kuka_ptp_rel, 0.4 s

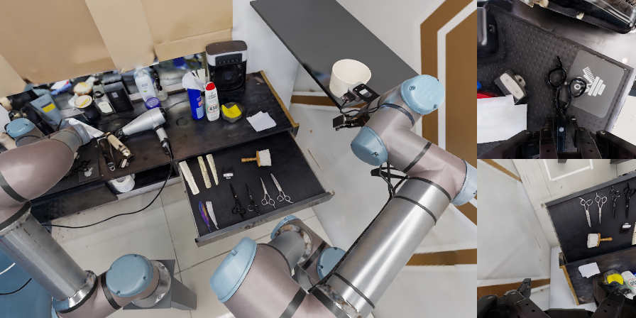R joints 44 -125 111 -95 -70 -41, 379 -372 409, 47 1 -88, 0 100 2, 88. L joints 121 -60 98 -127 -91 -101, 460 729 19, -2 -2 -100, -74 -67 3, 27. Camera -134 -2 1035, 54 -2 -84, -3 -100 1

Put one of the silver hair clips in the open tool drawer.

L: PTP_REL {A1 0.09, A2 -1.78, A3 -1.02, A4 2.78, A5 -0.16, A6 0.11}
L: GRIP(59.9)
